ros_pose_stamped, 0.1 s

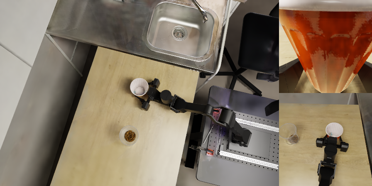R 624 -130 38, 95 -20 -23, -20 -98 1, 77. Camera 560 159 1186, 5 -23 -97, -97 -23 0
pose: {position: {x: 0.6241, y: -0.1299, z: 0.0383}, orientation: {x: 0.780, y: -0.077, z: 0.617, w: 0.066}}
gripper: {position: 0.0767}

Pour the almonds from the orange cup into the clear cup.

pose: {position: {x: 0.6237, y: -0.1320, z: 0.0354}, orientation: {x: 0.784, y: -0.085, z: 0.613, w: 0.060}}
gripper: {position: 0.0753}
